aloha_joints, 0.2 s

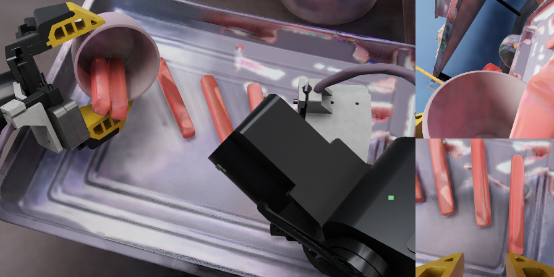R joints 50 72 52 -49 27 48, 230 -69 328, 55 -4 -83, -5 -100 1, 30. L joints 12 100 32 66 77 60, 354 144 362, 43 -90 -1, -48 -22 -85, 84. Camera -2 0 845, 48 7 -87, 3 -100 -6
[0.215, 1.748, 0.562, 1.151, 1.339, 1.046, 0.89, 0.876, 1.263, 0.916, -0.859, 0.471, 0.844, 0.32]

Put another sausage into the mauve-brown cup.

[0.215, 1.748, 0.562, 1.151, 1.339, 1.046, 0.78, 0.899, 1.210, 0.833, -0.842, 0.570, 0.901, 0.32]
